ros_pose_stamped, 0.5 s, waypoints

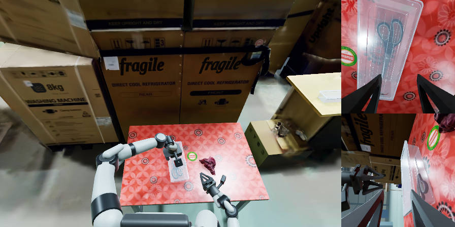R 350 -225 116, 85 53 -7, 1 -15 -99, 39. L 445 -44 160, -2 2 -100, -38 92 3, 53. Camera -103 -41 1169, 68 1 -74, 1 -100 0
right_pose: {position: {x: 0.3496, y: -0.2248, z: 0.1162}, orientation: {x: -0.661, y: 0.313, z: -0.371, w: 0.572}}
right_gripper: {position: 0.0393}
left_pose: {position: {x: 0.4446, y: -0.0439, z: 0.1598}, orientation: {x: 0.194, y: -0.981, z: -0.012, w: 0.006}}
left_gripper: {position: 0.0527}

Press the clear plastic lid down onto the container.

right_pose: {position: {x: 0.3495, y: -0.2248, z: 0.1163}, orientation: {x: -0.661, y: 0.313, z: -0.371, w: 0.572}}
right_gripper: {position: 0.0408}
left_pose: {position: {x: 0.4431, y: -0.0331, z: 0.1561}, orientation: {x: 0.203, y: -0.979, z: -0.022, w: 0.009}}
left_gripper: {position: 0.0538}
